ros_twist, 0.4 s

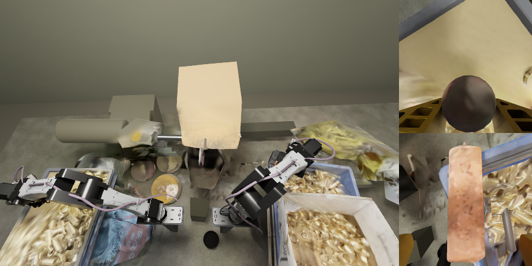R 211 -399 320, 32 -16 -93, -45 -89 0, 92. L 66 686 270, 27 38 -88, 82 -58 0, 36. Camera -146 -20 1120, 55 2 -84, 3 -100 -1

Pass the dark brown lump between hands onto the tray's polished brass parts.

right_twist: {linear: {x: 0.000, y: 0.000, z: 0.000}, angular: {x: 0.00, y: 0.00, z: 0.00}}
right_gripper: {position: 0.093}
left_twist: {linear: {x: 0.002, y: 0.001, z: 0.003}, angular: {x: -0.01, y: 0.00, z: -0.01}}
left_gripper: {position: 0.022}
